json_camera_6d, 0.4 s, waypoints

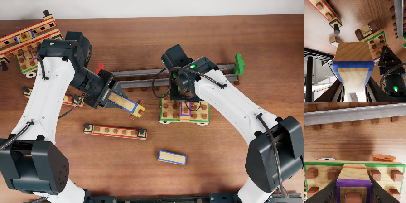R 109 -22 826, 7 15 99, 100 3 -7, 31. L -92 -2 725, 63 40 66, 48 -87 8, 31. Camera 898, -1 -35 -94
{"right": {"position": [0.109, -0.022, 0.826], "rotation": [0.039, -0.988, 0.150, 0.997, 0.029, -0.070], "gripper": 0.031}, "left": {"position": [-0.092, -0.002, 0.725], "rotation": [-0.613, -0.269, 0.743, 0.479, -0.874, 0.078], "gripper": 0.031}}

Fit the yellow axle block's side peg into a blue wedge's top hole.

{"right": {"position": [0.128, -0.001, 0.827], "rotation": [-0.013, -0.994, 0.107, 1.000, -0.014, -0.005], "gripper": 0.000}, "left": {"position": [-0.092, -0.002, 0.725], "rotation": [-0.612, -0.271, 0.743, 0.480, -0.874, 0.077], "gripper": 0.000}}
